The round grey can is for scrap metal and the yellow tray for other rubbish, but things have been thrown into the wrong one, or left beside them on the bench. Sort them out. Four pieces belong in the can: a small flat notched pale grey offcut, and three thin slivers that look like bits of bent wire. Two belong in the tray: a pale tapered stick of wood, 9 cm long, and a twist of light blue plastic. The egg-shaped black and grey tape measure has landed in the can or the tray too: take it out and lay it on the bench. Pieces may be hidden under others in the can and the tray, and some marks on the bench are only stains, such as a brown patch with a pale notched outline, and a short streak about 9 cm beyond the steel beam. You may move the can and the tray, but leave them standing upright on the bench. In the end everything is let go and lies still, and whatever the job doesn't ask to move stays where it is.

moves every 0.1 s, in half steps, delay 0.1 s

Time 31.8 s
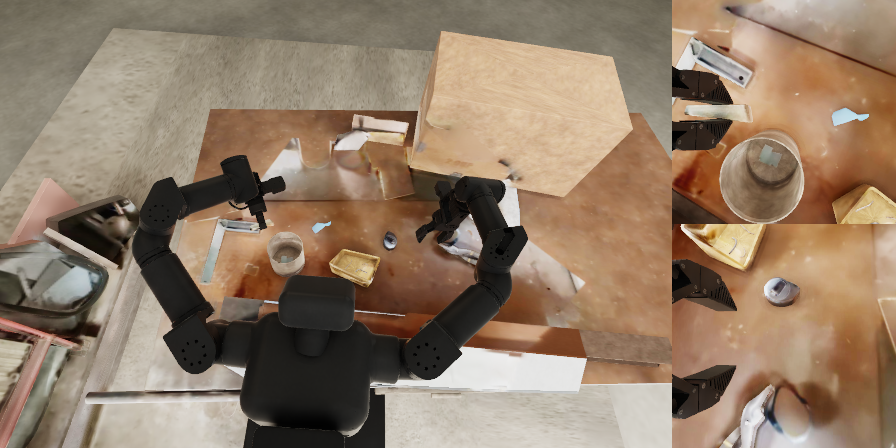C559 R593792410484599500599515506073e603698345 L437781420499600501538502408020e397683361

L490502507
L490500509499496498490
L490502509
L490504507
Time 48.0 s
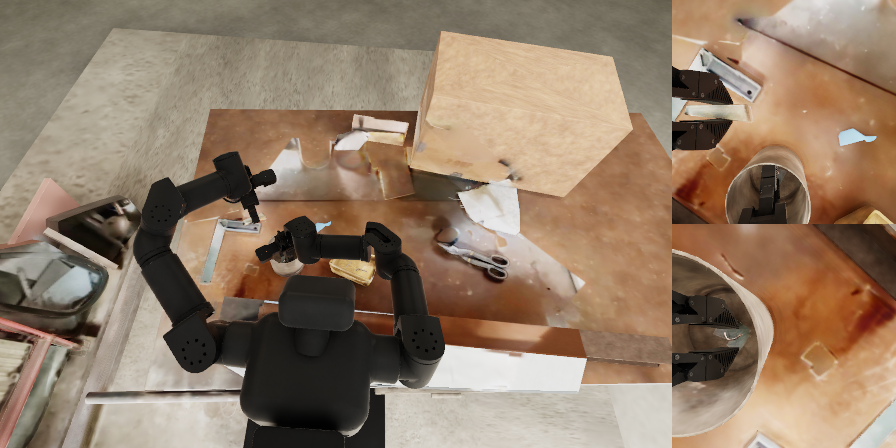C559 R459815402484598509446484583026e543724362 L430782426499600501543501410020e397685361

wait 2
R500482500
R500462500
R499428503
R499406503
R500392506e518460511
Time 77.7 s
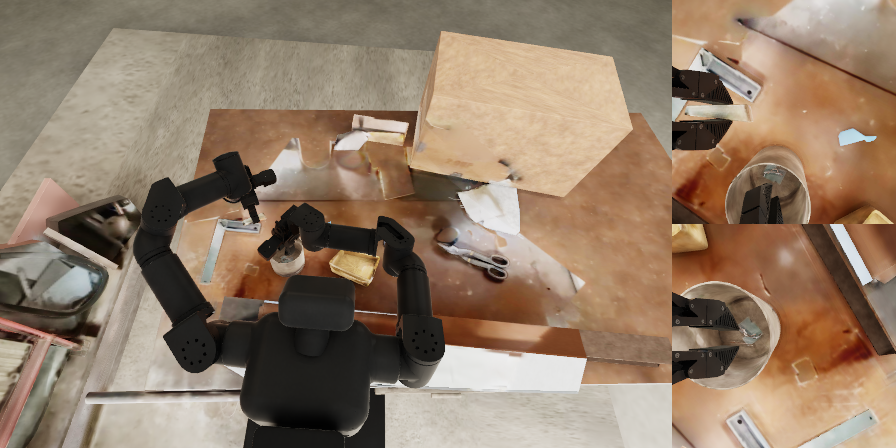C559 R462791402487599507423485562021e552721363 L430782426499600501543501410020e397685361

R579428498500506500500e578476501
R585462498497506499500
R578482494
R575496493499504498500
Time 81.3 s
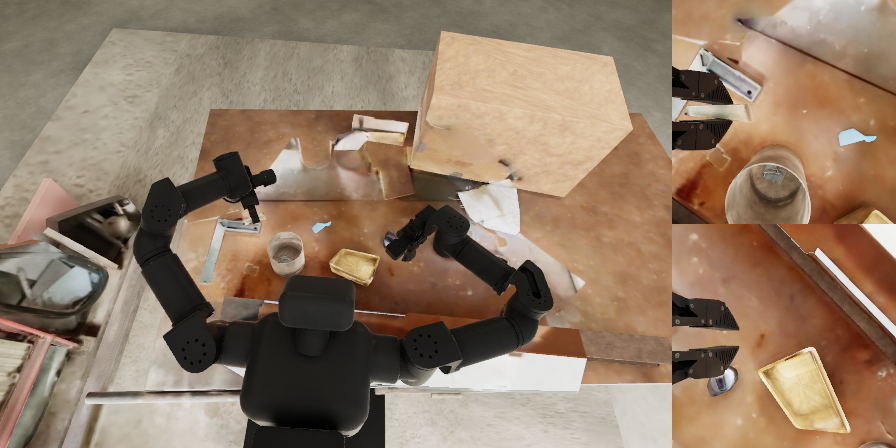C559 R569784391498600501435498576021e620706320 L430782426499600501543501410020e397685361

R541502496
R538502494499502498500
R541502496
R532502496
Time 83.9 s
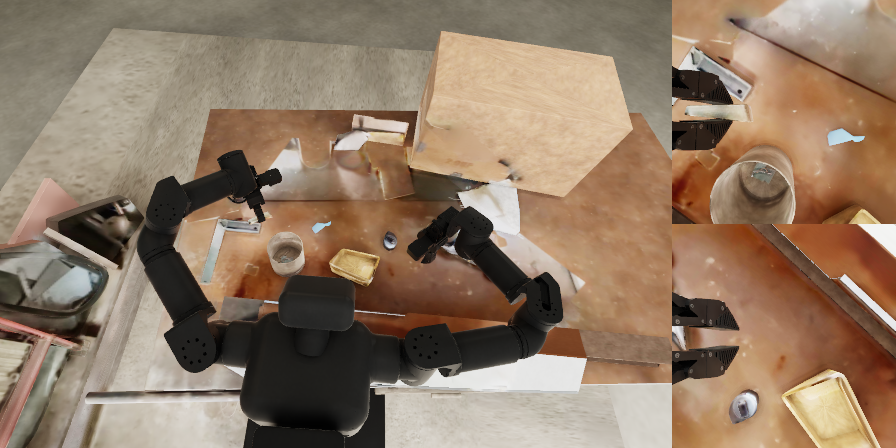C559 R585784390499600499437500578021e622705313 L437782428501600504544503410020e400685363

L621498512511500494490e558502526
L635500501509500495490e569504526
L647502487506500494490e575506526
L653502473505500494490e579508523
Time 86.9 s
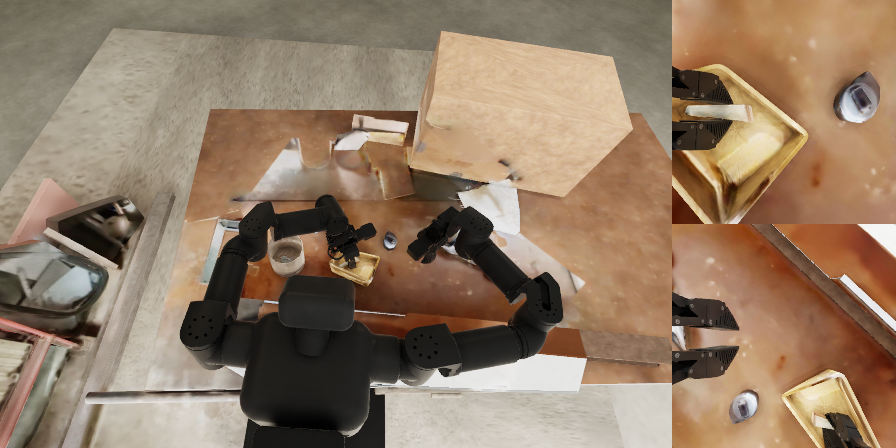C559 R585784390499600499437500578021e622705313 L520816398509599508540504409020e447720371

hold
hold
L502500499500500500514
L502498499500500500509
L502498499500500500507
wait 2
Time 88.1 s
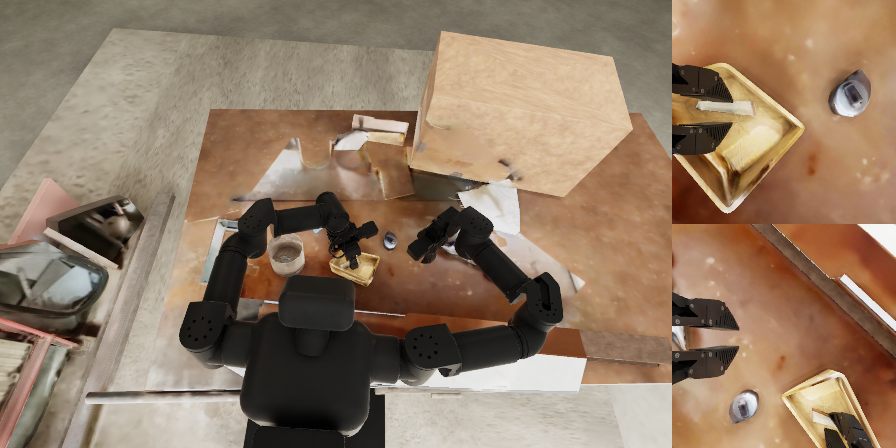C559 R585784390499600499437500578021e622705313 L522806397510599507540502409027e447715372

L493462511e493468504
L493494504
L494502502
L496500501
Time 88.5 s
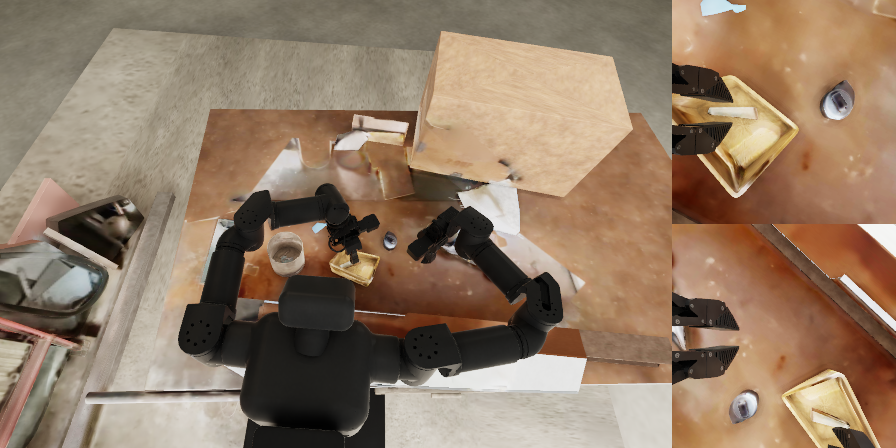C559 R585784390499600499437500578021e622705313 L521801398510599508540503408027e446709373

L496500501
L497500503
L497500503
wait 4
L495502512499496498500e496502501
L482510548501488496500e486508502
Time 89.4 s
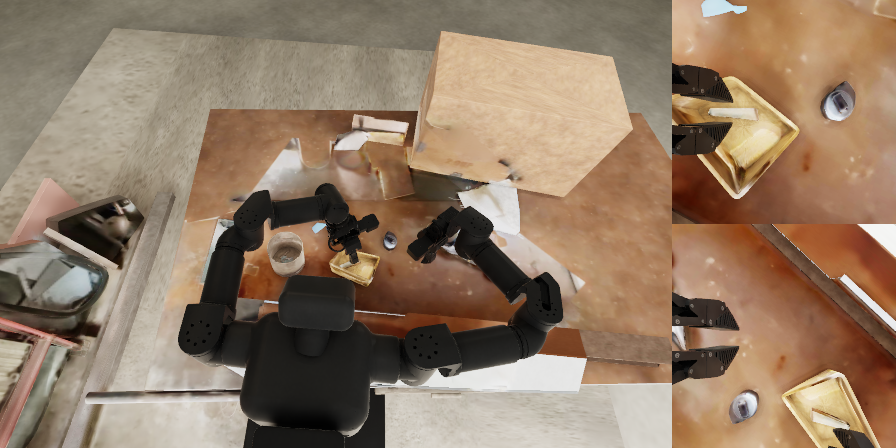C559 R585784390499600499437500578021e622705313 L521801398510599508540503409027e445709373

L458520593502478493500e475516502
L431528620499470492500e467522502
L405532631499468492500e463524501
L387534626502468493500e458524501
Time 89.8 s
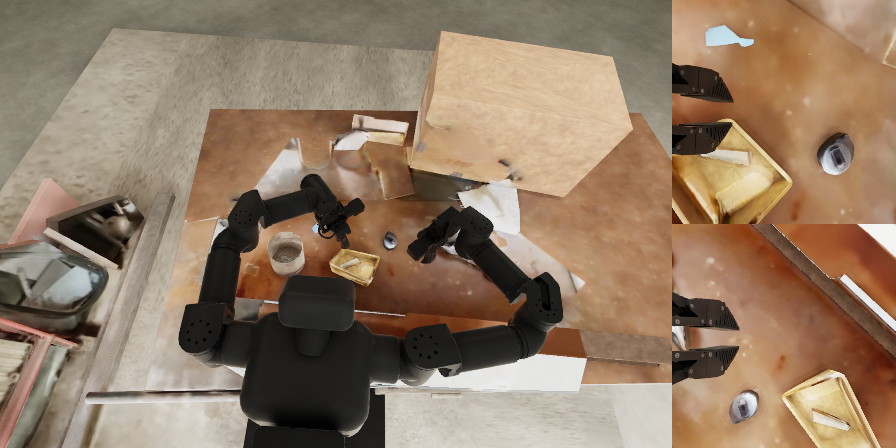C559 R585784390499600499437500578021e622705313 L507806422513599511556502417027e440712373

L383532606500470494500e460524500
L396528577499476496500e470520499
L432518544499486498500e482512497
L477508514e493506498
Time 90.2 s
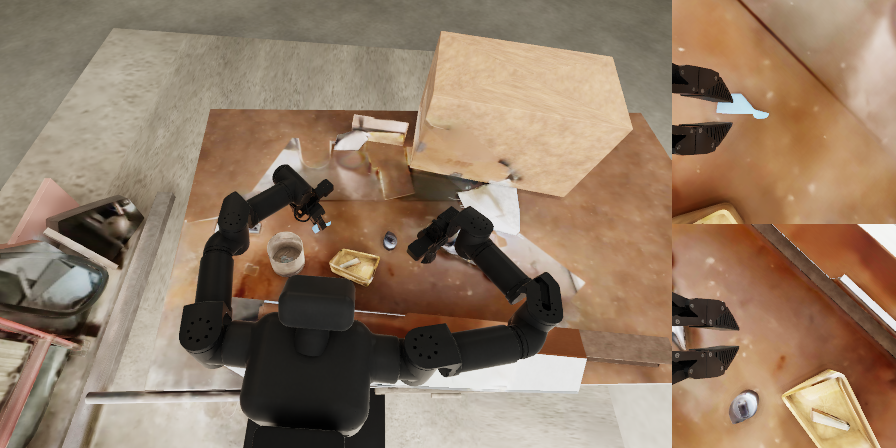C559 R585784390499600499437500578021e622705313 L487811438513598514568502427027e434715373

L500504500
L506502498
L504502499
L504502499
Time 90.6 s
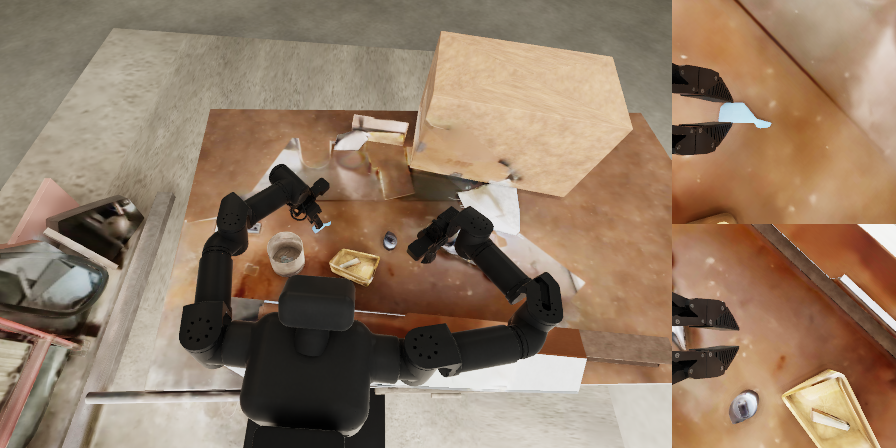C559 R585784390499600499437500578021e622705313 L485811439513598514569501428027e433716373

L506502498
L504502499
hold
hold
hold
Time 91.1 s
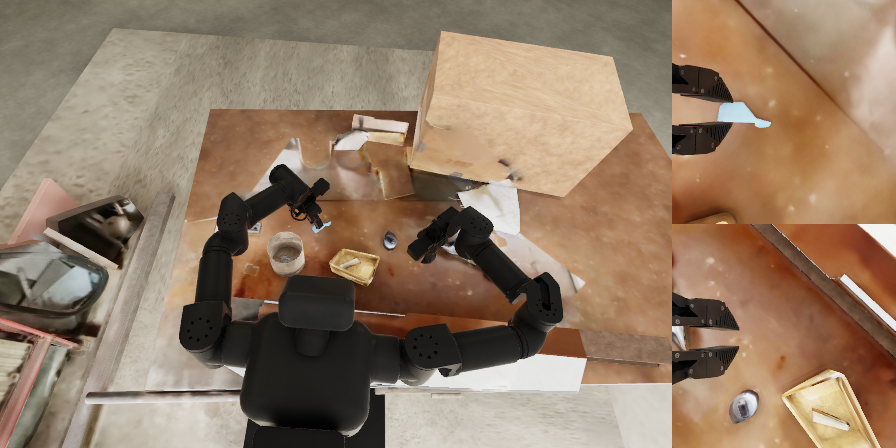C559 R585784390499600499437500578021e622705313 L486811439513598514569501428027e434716373

L505506503500500500517
L507512508500500500517
L507516508500500500513
L502514508501498502506
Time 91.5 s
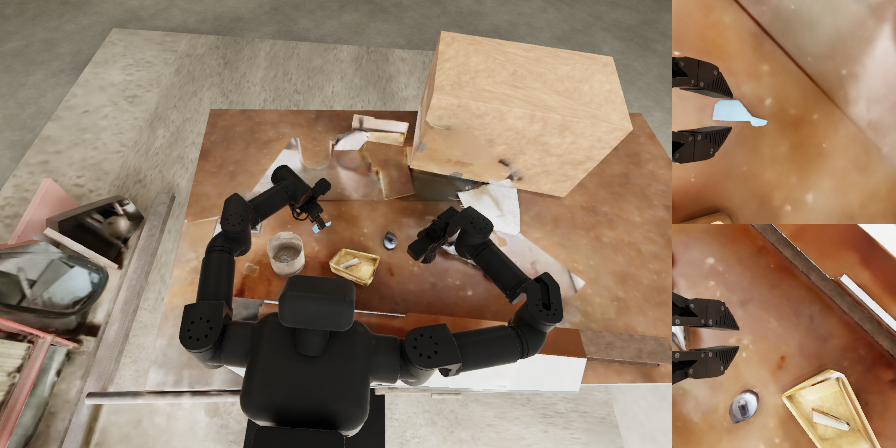C559 R585784390499600499437500578021e622705313 L488813440514598514569501428042e436717373

L499514504
L499514503
L496514501
L498512501
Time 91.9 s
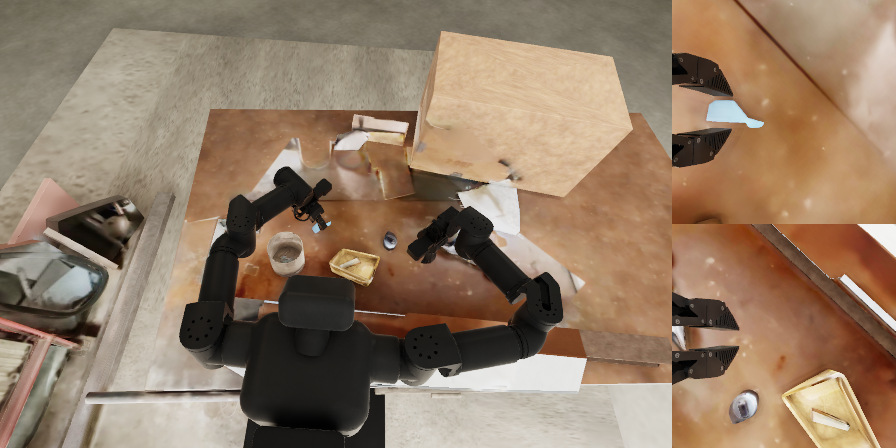C559 R585784390499600499437500578021e622705313 L488815441513598514569501428044e439718373

L498512501
L498512501
L498512501
L498510501
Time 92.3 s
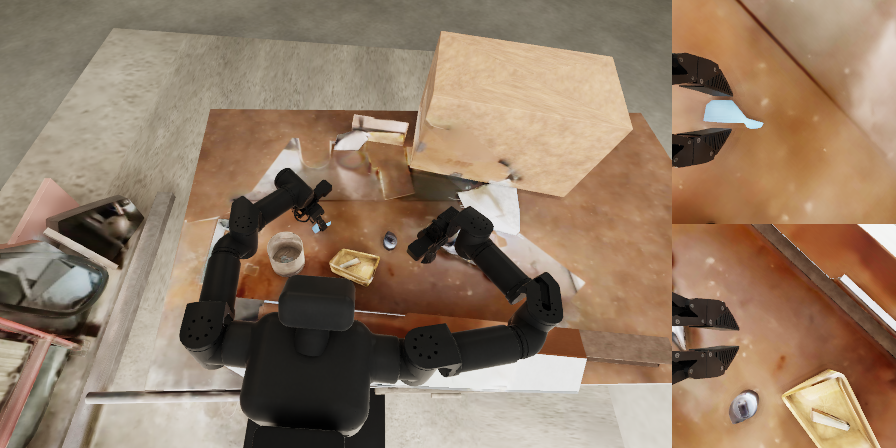C559 R585784390499600499437500578021e622705313 L488817441513598514569501428044e441719372

L498510501
L498510501
L498510501
L498510501
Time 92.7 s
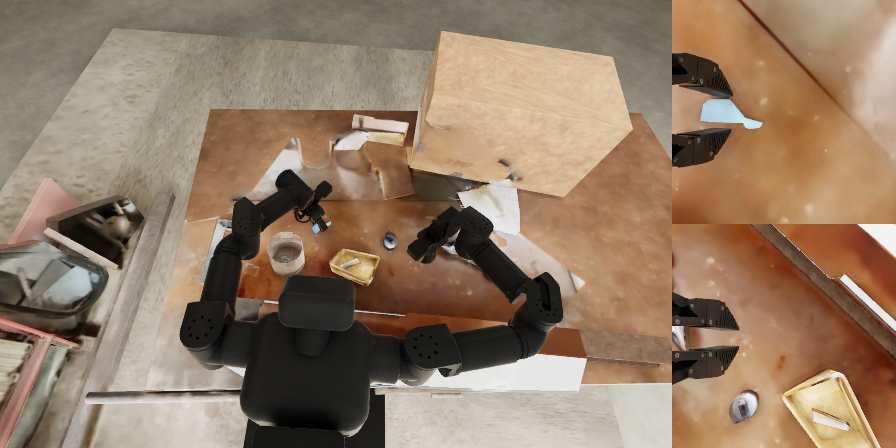C559 R585784390499600499437500578021e622705313 L488819441513598514569501428044e442720372

L498510501
L498510501
L498510501
L498506501
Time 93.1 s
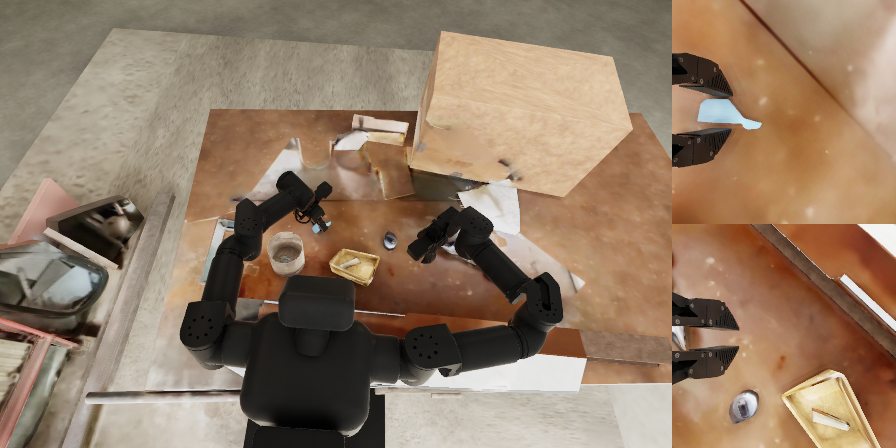C559 R585784390499600499437500578021e622705313 L489820441513598514570501428044e443721372

L497502499
hold
hold
L496500501
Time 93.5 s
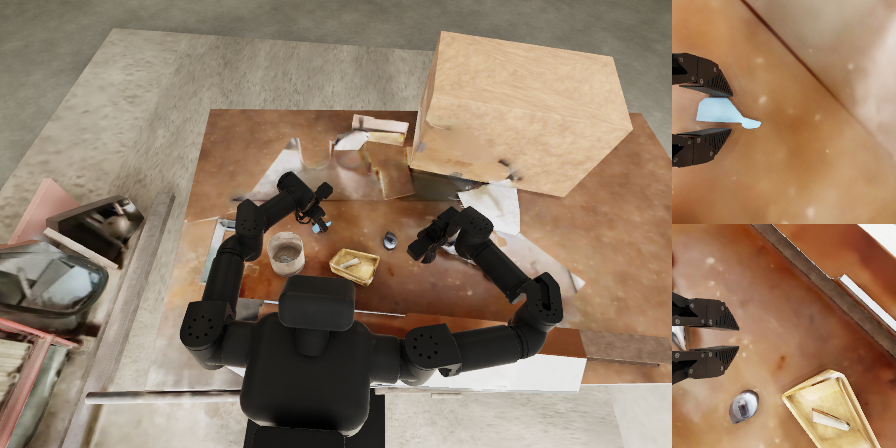C559 R585784390499600499437500578021e622705313 L489821441513598514569501428044e443721371

hold
hold
hold
hold
L498498501500500500460
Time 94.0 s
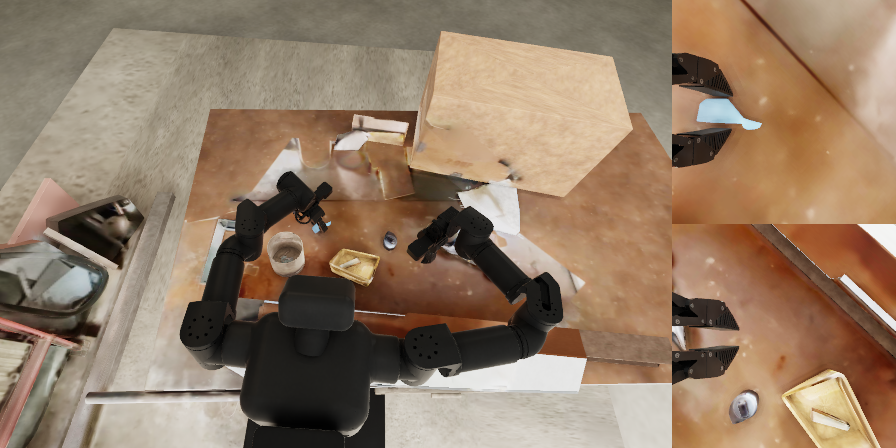C559 R585784390499600499437500578021e622705313 L489821441513598514570501428044e443721371

L498496501500500500460
L496498501500500500465
L498500501500500500468
L500500500500500500468
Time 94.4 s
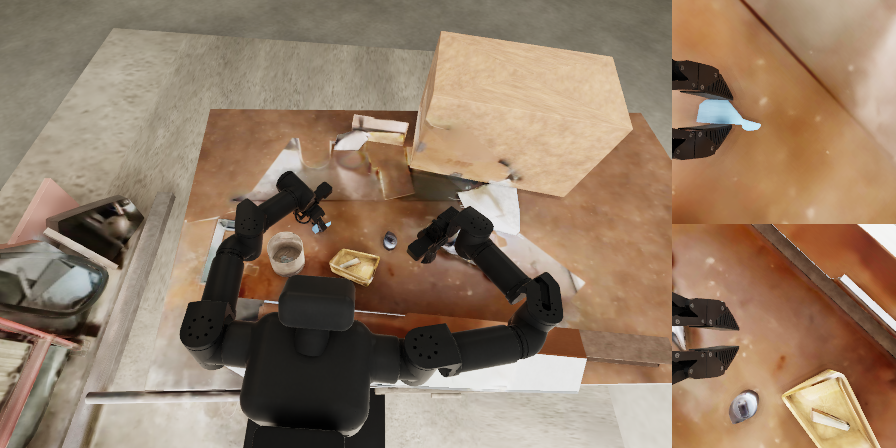C559 R585784390499600499437500578021e622705313 L488820441513598514569501428033e442719372

L500500500500500500468
L502448506e488470508
L502352506e463412516
L502316508e455394516
L504386511e473436507
L504470501
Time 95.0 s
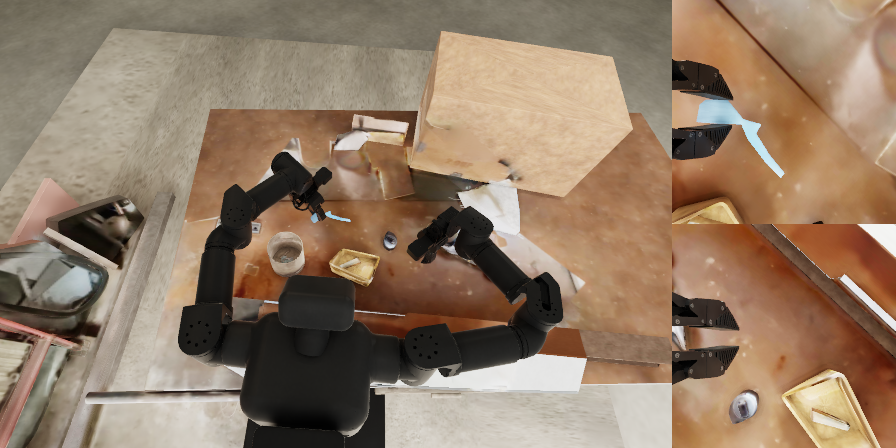C559 R585784390499600499437500578021e622705313 L488795442513598515570502428033e437707374

L503502495
L501500497
hold
hold
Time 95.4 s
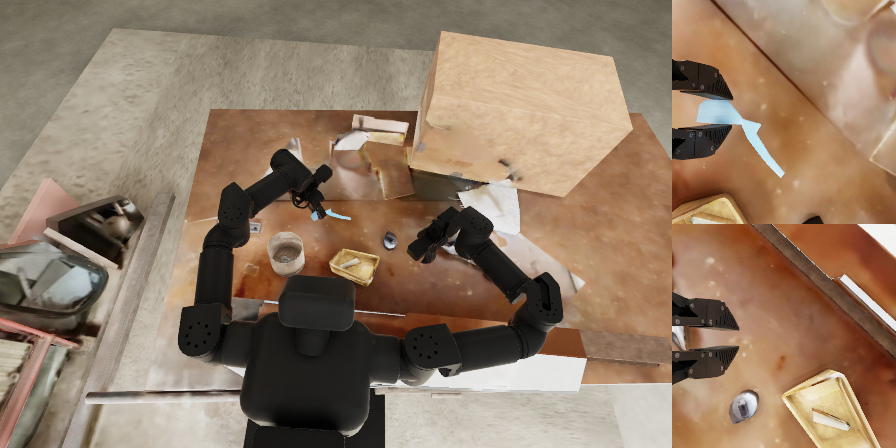C559 R585784390499600499437500578021e622705313 L488795442513598514569502428033e437706374

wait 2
L508502498e502500499
L522504495501502497490e502502499
L542506493505504494490e502506499
L562510485508506491490e500510500
L579510477509504489490e500512500
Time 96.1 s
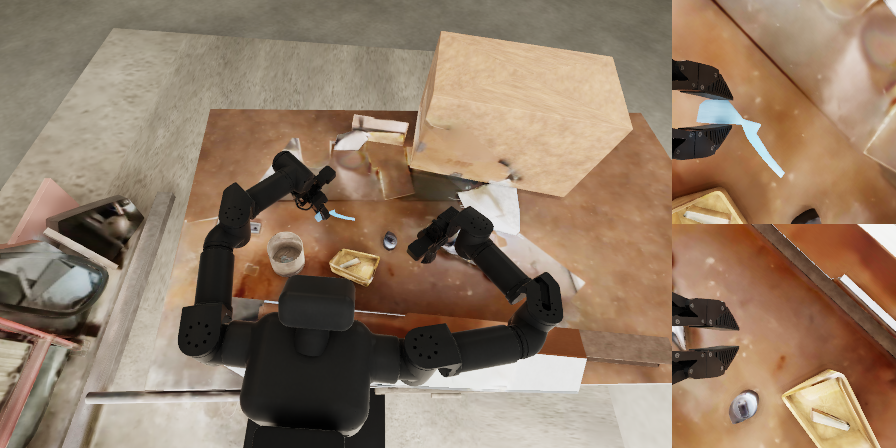C559 R585784390499600499437500578021e622705313 L494796440516597516569501427033e437707374

L587508470507502489490e504514499
L594508464507500489490e506518498
L603502453506498486490e504518499
L598500444504494486490e499518498
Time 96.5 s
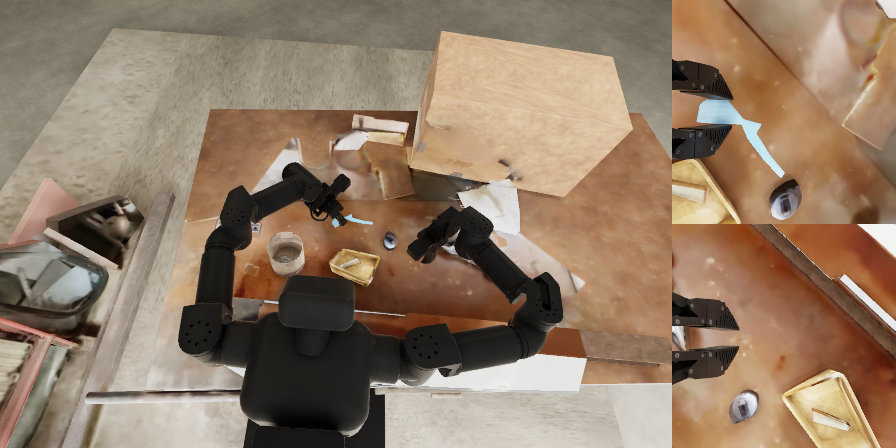C559 R585784390499600499437500578021e622705313 L515797433525594522569499428033e437710374

L586498439501490489490e501520497
L574498430497486490490e501520497
L564498425494484494490e501520497
L546502420491482499490e501520497
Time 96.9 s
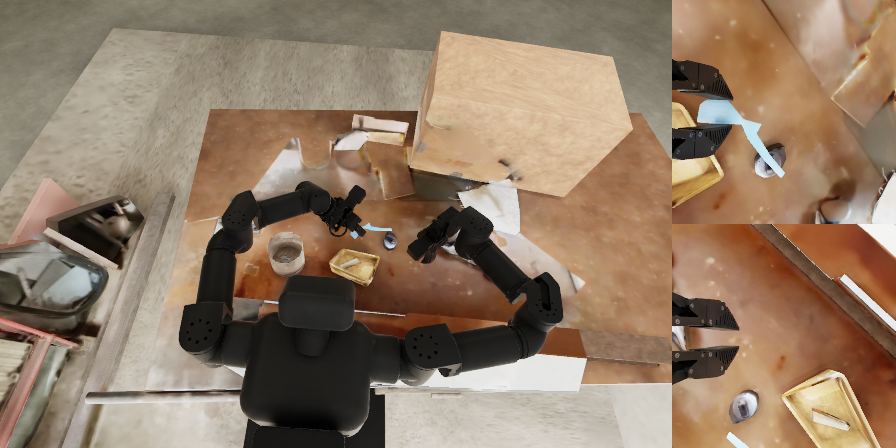C559 R585784390499600499437500578021e622705313 L530796420528593524577494436033e438714373

L530502417489482504490e503520497
L519504414485484507490e503518497
L508504418484484509490e503516497
L498504421485486511490e503514497
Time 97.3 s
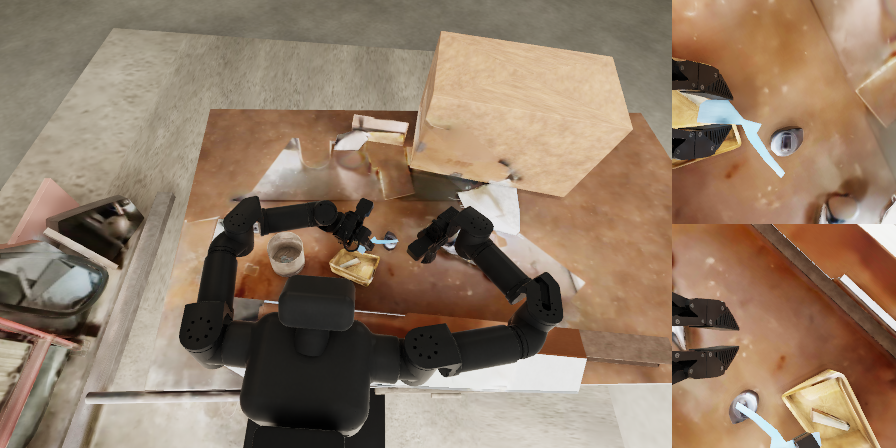C559 R585784390499600499437500578021e622705313 L533797404520596518585492448033e438717373

L492504427485490513490e501514497
L489504438487492512490e503512497
L492502454490494509490e501508497
L495500472495498504490e500504500
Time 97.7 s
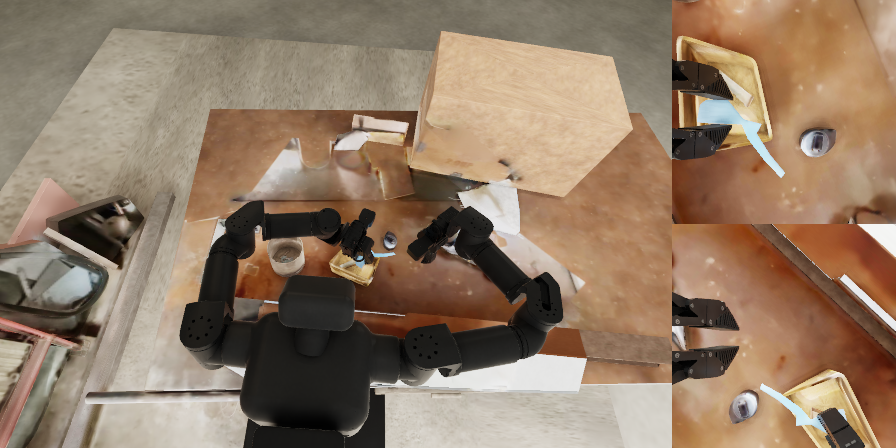C559 R585784390499600499437500578021e622705313 L531798393511599511589495454033e438719372

L501498489e500502500
hold
hold
hold
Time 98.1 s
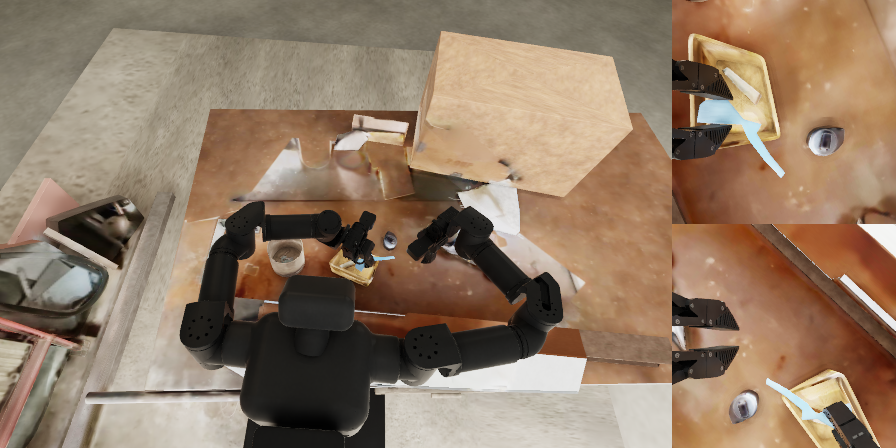C559 R585784390499600499437500578021e622705313 L530797390510599510589495455033e438720372

hold
L498512501
L498524501
L498522501
L499524498
L502526499
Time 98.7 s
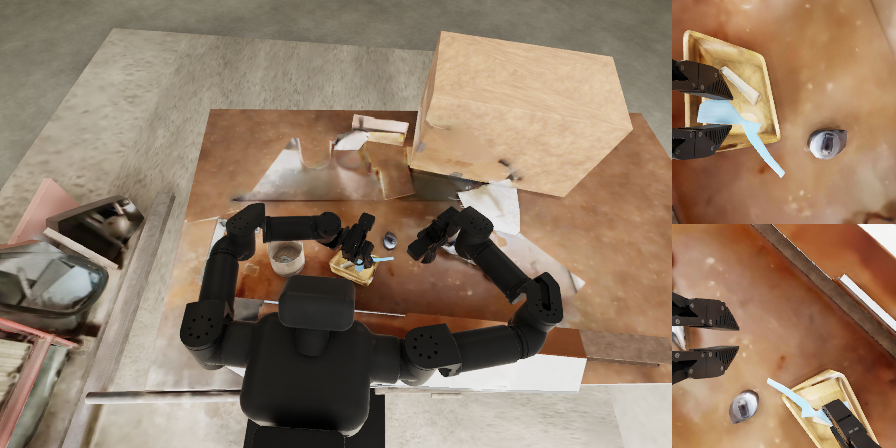C559 R585784390499600499437500578021e622705313 L530801391511599510589495455033e438722372

L501530496
L499528498
L499526498
L499520498
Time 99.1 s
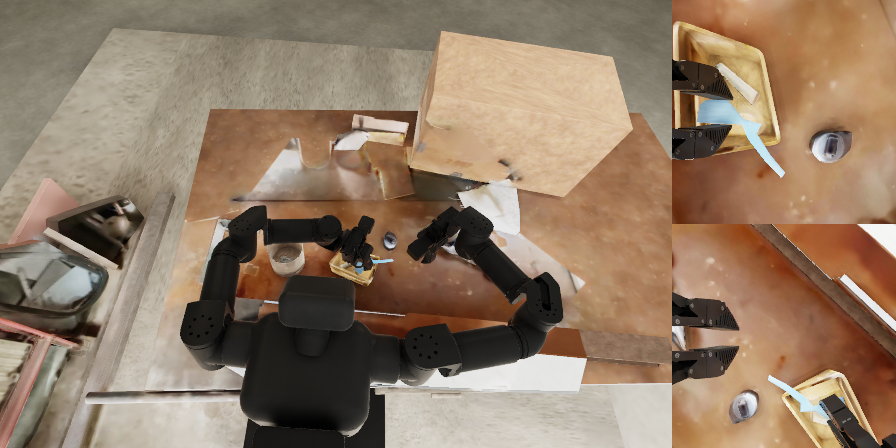C559 R585784390499600499437500578021e622705313 L530806391511599510589495455033e439723371

L501518496
L501516497
L501518497
L499516498
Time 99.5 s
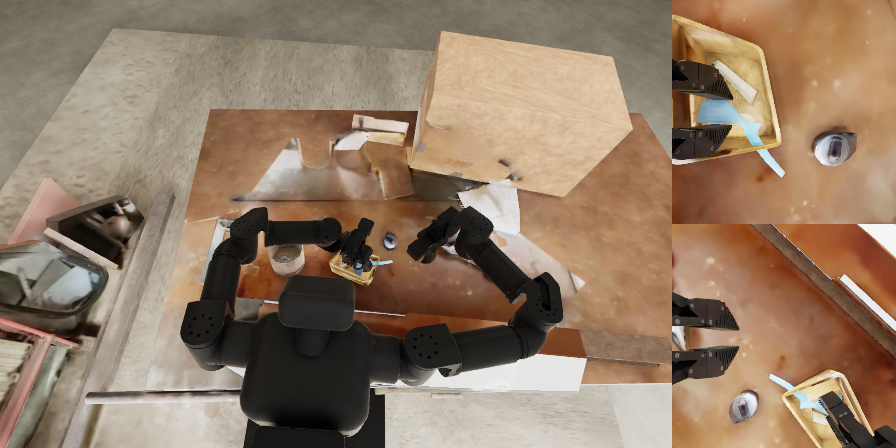C559 R585784390499600499437500578021e622705313 L530809391511599510589495455033e439725371

L499514498
L499512498
L501512497e505516494
L501512497e505518494
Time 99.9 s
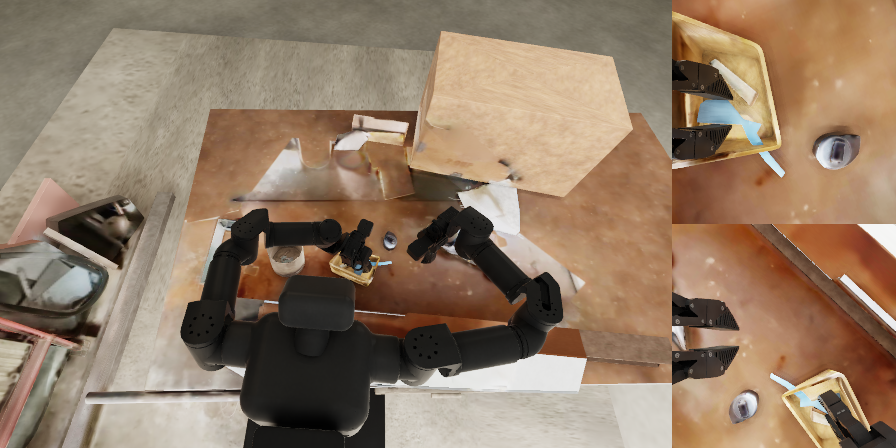C559 R585784390499600499437500578021e622705313 L530811391510599510589495455033e440726371

L503510497
L504508499
L503508497
L501510497
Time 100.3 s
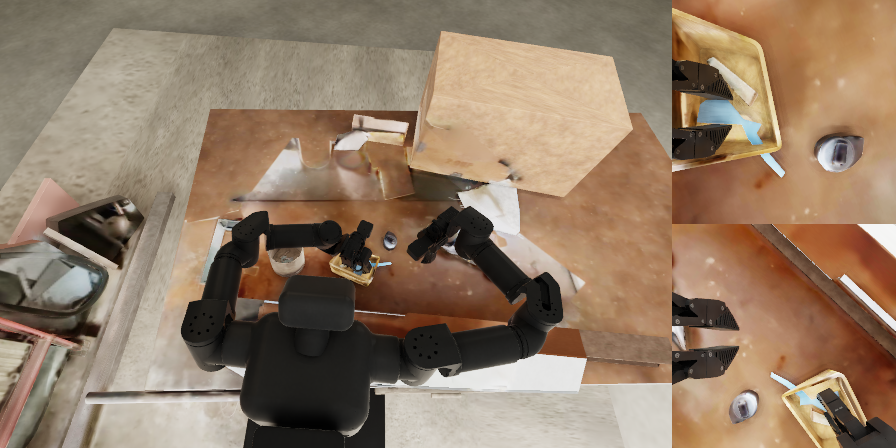C559 R585784390499600499437500578021e622705313 L530813391510599510589495455033e440728370

L501510497
L501512497
L501512496
L499512496
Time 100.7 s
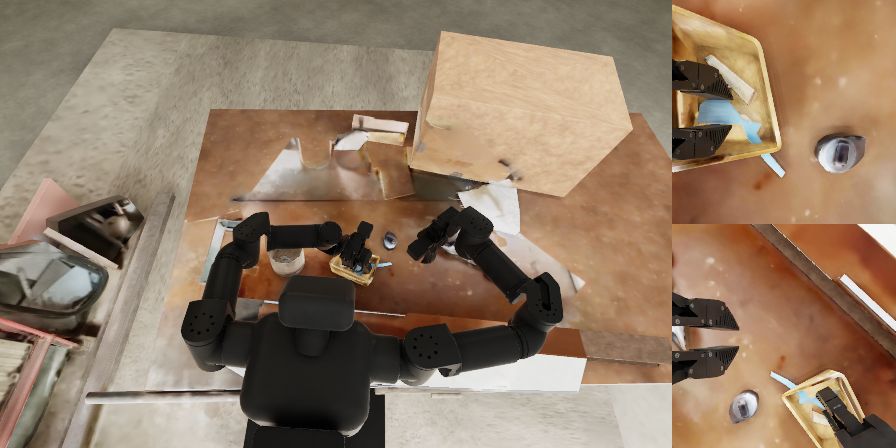C559 R585784390499600499437500578021e622705313 L530815391511599510589495455033e440729370

L499508498
L499504498
L501502497e503510495
L501502497e503510495
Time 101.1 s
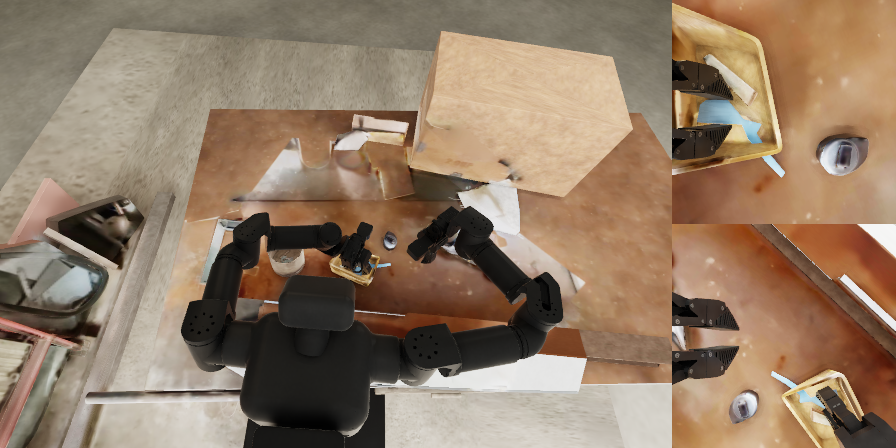C559 R585784390499600499437500578021e622705313 L530816391510599510589495455033e440730369

L503502497
hold
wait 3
L500498500500500500514
L500498500500500500507
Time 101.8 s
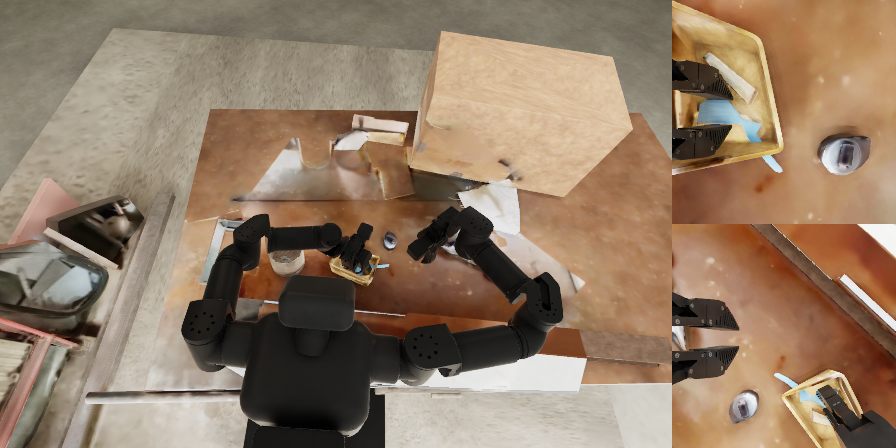C559 R585784390499600499437500578021e622705313 L530816390510599510589495455033e440731369

L500498500500500500505
hold
hold
hold
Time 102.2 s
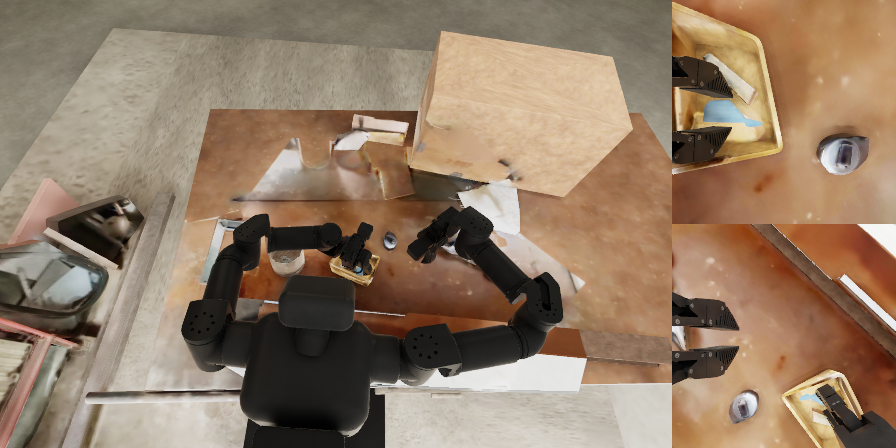C559 R585784390499600499437500578021e622705313 L530816391510599510589495455039e440730369

L500488500
L500476500
L501470502
L499470504
L499468504
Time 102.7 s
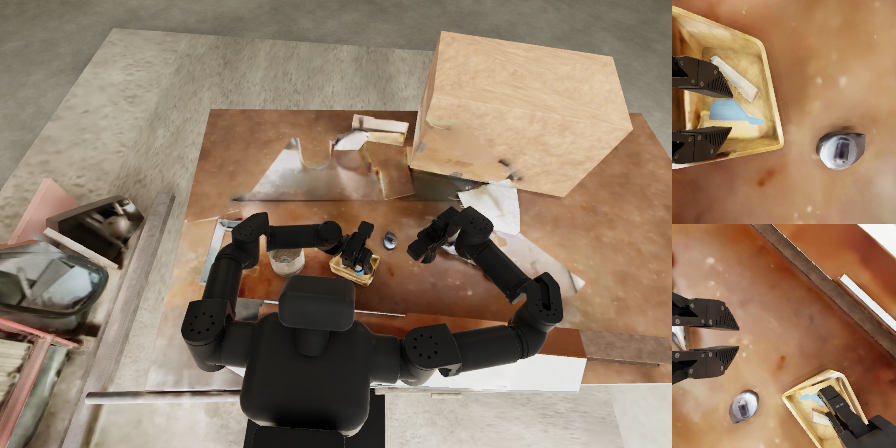C559 R585784390499600499437500578021e622705313 L530811390510599509589495455039e440729370

L500468506
L499468504
L499468504
L499466504
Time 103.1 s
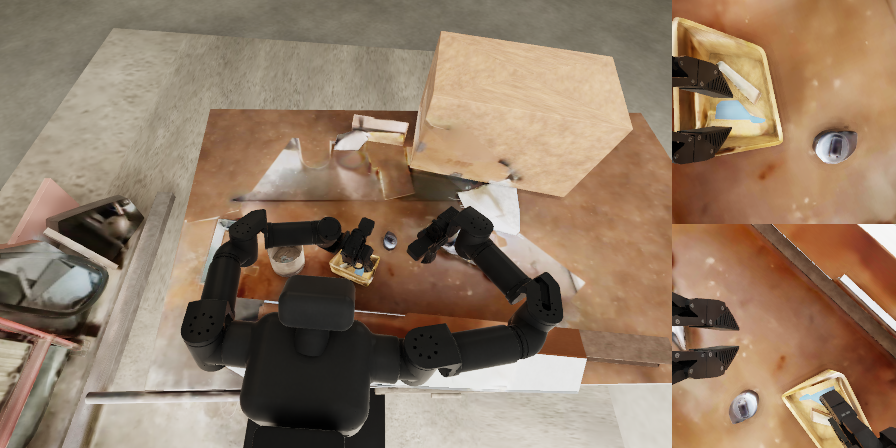C559 R585784390499600499437500578021e622705313 L530805390510599509589495455039e439727370

L501476504
L499478504
L499474504e498472507
L500468506e499466509
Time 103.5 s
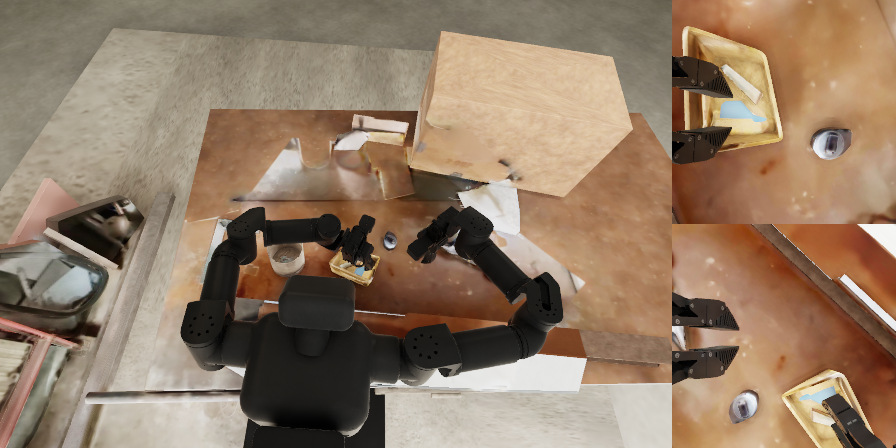C559 R585784390499600499437500578021e622705313 L531800389511599508589494455039e438724371

L498468507
L497470503
L497470505
L500478506
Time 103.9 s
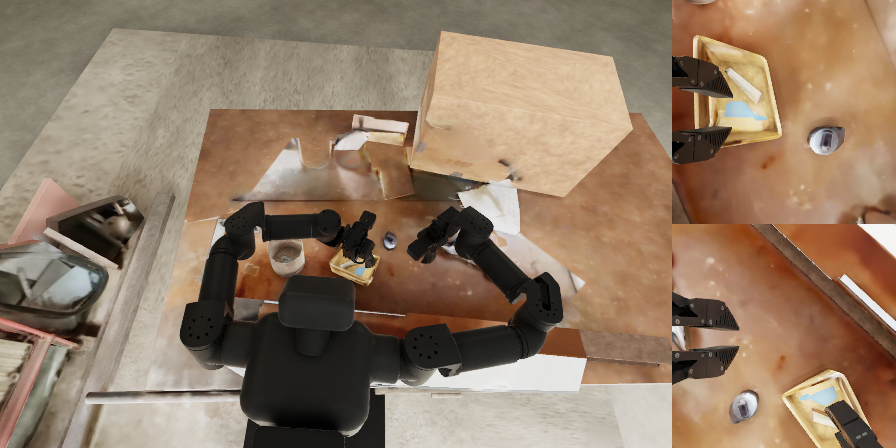C559 R585784390499600499437500578021e622705313 L530795390510599509589495455039e438719372

L499478504e499470504
L499472503e500466506
L496470508
L497484505
